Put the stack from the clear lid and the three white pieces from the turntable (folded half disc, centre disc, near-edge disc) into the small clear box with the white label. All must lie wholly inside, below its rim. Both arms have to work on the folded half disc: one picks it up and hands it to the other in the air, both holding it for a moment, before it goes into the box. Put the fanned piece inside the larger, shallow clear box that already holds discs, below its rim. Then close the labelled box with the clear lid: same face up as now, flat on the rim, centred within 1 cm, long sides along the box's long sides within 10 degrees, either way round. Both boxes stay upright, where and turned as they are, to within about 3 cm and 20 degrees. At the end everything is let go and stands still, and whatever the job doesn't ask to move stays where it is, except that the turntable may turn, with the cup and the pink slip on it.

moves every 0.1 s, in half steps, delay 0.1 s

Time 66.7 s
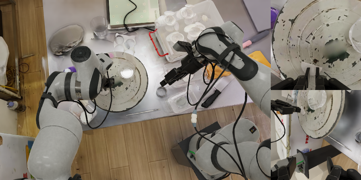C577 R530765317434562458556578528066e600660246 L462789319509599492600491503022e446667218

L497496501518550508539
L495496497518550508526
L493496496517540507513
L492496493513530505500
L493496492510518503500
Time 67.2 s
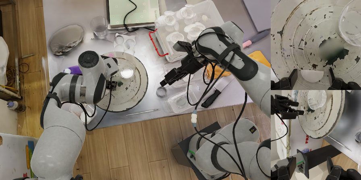C577 R530765317434562458556578528066e600660246 L462792320503600498597496476068e447667218

L493496492508512502500
L494494494508508502500
L494498494506506501500
L495500497506506501500
L495500497506506501500
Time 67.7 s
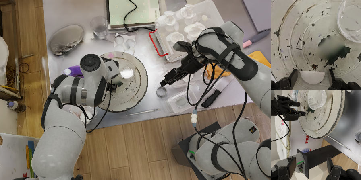C577 R530765317434562458556578528066e600660246 L462795320502600499596498472068e447667218

L496498500507504500500
L497496501507504500500
L496492502505504499500
L495492501504504500500
L496490502504504500500
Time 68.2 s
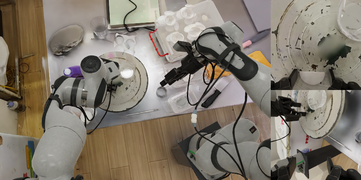C577 R530765317434562458556578528066e600660246 L462796319502600500596498472068e447667219

L495490501504504500500
L496490502504504500500
L496490502504504500500
L496490502504504500500
L496490502504504500500
L496490502504504500500
L496490502505504499500
L496492500
L496492495
L495494493
L495492493
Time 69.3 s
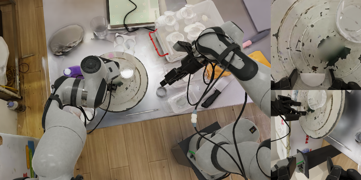C577 R530765317434562458556578528066e600660246 L462795320502600502595499470068e447667218

L495492493
L495492493
L495492493
L495492493
L495492493
L495492493
L494492494
L498492496
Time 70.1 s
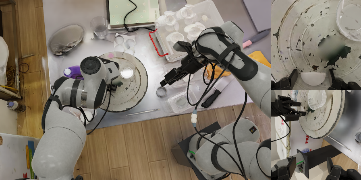C577 R530765317434562458556578528066e600660246 L461795320502600502595499469068e447667218

L502496497
L504498498
L505500499
L504500500
L506500501
L506500501
L505504499
L507508495497498498500
L508510493
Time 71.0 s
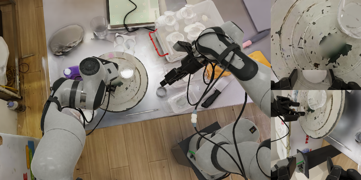C577 R530765317434562458556578528066e600660246 L461795319501600502595500469068e447666217

L508512493
L507510495
L508508498
L509506501
L508504502
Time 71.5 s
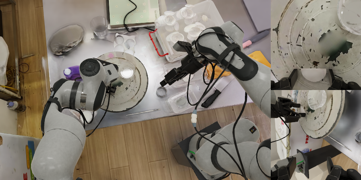C577 R530765317434562458556578528066e600660246 L461796318501600501595499469068e447666217

L510504503
L510504503
L510504503
L510504503
L510504503
L508504502
L507504504
L505504503
L505504503
L505504503
L505504503
L505504503
L505504503
L504504505
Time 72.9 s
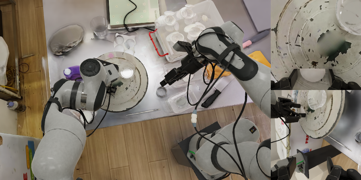C577 R530765317434562458556578528066e600660246 L461796318501600501595499469068e447666217

L502504504
L502504504
L502504504
L502504504
L502504504
L502504504
L500502504
L500500504497500501484
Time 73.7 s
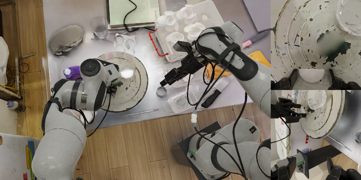C577 R530765317434562458556578528066e600660246 L462796318502600501595499470068e447667217

L500500504497500501484
L500500504497500501485
L499500495
L497500494
L497500494
L497500494
L499500495
L497500494
L497500494
L497500494
L497500494
L497500494
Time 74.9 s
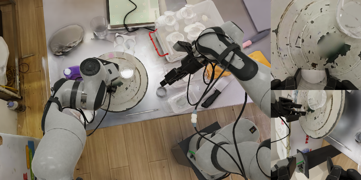C577 R530765317434562458556578528066e600660246 L462795318502600502596499470053e447667217

L498500496
hold
hold
hold
hold
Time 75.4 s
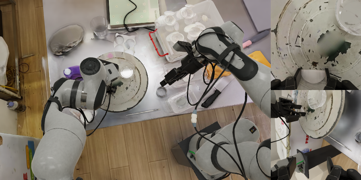C577 R530765317434562458556578528066e600660246 L461795318502600500596499470053e447667217

L492500498500484500500
L488502493500470500500
L482504487500456500500
L475506483500452500500
L472506477500450500500
L469506470499448502500
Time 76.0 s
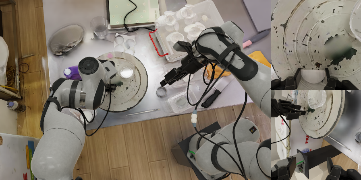C577 R530765317434562458556578528066e600661246 L460795318502600500600498491053e447667217

L467502465501448503500
L466500459501440503500e504484465
L460500454501432503500
L461504452501440503500
L462498450501440503500e506482457
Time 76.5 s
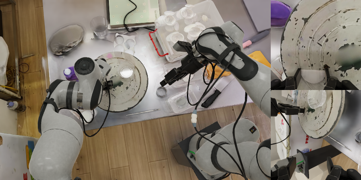C577 R530765317434562458556578528066e600661246 L458795317502600500598498519053e446666216

L457500446501432503500
L466498451501456503500
L475496456501464503500
L477498457502460501500e507484460
L475500456503458502500
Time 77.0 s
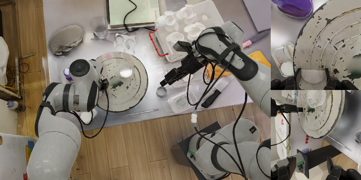C577 R530765317434562458556578528066e600661246 L454795314502600499588499547053e446665215

L472502456502462504500
L476504458502462504500
L481502461503466502500
L485502466503476502500
L487504470503486502500
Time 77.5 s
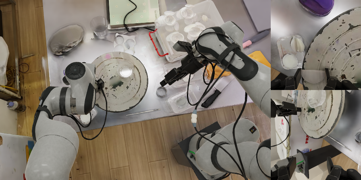C577 R530765317434562458556578528066e600661246 L451795311502600499574499567053e446665213

L491504472505494503500
L492506474505496503500
L500500500500500500500
hold
hold
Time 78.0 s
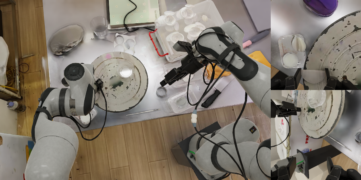C577 R530765317434562458556578528066e600661246 L450795311502600499572499570053e446664212

hold
hold
hold
hold
hold
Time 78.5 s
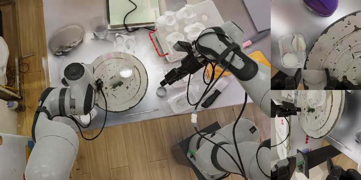C577 R530765317434562458556578528066e600661246 L450795311502600499572499570053e446664212

hold
L498500496
L492502493
L490506490
L486506488
L489506487
L491506488
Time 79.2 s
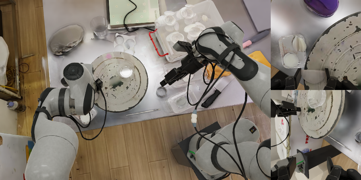C577 R530765317434562458556578528066e600661246 L449795311502600499572499570053e446664212

L492508486
L492510486
L500500500
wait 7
L495500497
L492500493
L490500490
L485502487
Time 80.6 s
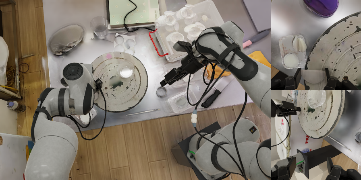C577 R530765317434562458556578528066e600661246 L449795311502600499572499569053e446664212

L485502487
L485502487
L485502487
L485502487
L485502487
L487502486
L489502487
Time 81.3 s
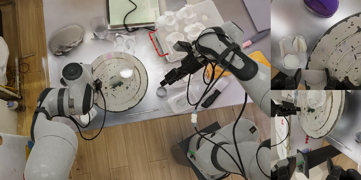C577 R530765317434562458556578528066e600661246 L449795311502600499572499569053e446664212

L492502486
L494502487
L494502487
L492498486
L490494485
L492494486
L493494484
L495494485
L495494485
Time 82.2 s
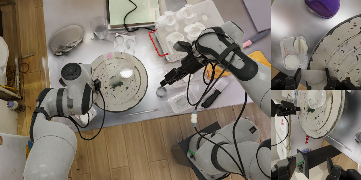C577 R530765317434562458556578528066e600661246 L448795311502600499572499569053e446664212

L495494485
L495494485
L495494485
L495494485
L497494489
L500494493
L501494498
L503494502
